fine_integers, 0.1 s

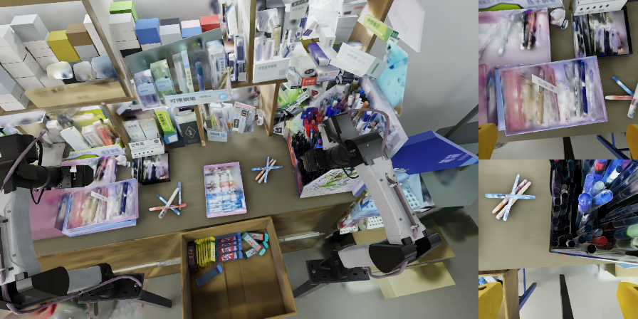R 284 -341 308, 45 0 -89, 6 -100 3, 82. L 273 446 325, 50 1 -87, 1 -100 0, 94. Camera -144 -43 997, 55 -3 -83, -7 -100 -1
28356,-34130,30759,30376,1015,7161,8181,27333,44571,32541,-30317,-206,-8065,9400

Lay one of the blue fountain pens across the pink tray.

30865,-32218,31221,29747,4964,7793,6958,27333,44571,32542,-30317,-206,-8066,9400
